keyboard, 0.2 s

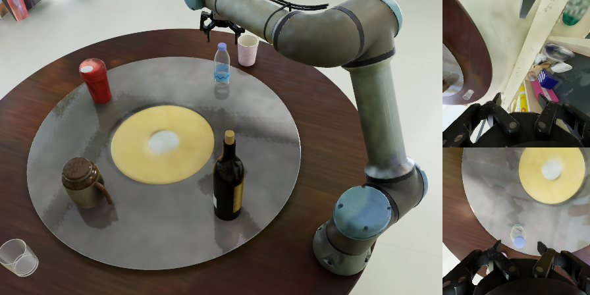R 4 770 1097, -1 100 0, -100 -1 8, 87. L 1 552 -124, -49 87 -3, 8 1 -100, 88. Camera 980, 0 77 63, 100 0 0

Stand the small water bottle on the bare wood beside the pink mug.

R> f3
